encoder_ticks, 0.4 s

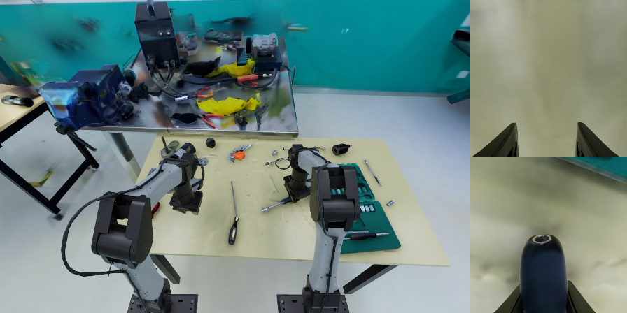R joints 0 119 86 -59 1 70, 380 -231 19, -3 -2 -100, -94 -34 3, 26. L joints -11 98 70 -63 1 -1, 293 171 69, -2 -2 -100, -16 -99 2, 43. Camera -113 -15 809, 68 2 -74, 1 -100 -3
2053,3407,3030,1381,2063,2850,26,1926,3168,2848,1333,2061,2033,43

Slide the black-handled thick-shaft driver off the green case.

2056,3395,3006,1420,2074,2914,0,2064,3182,2862,1348,2054,2204,44
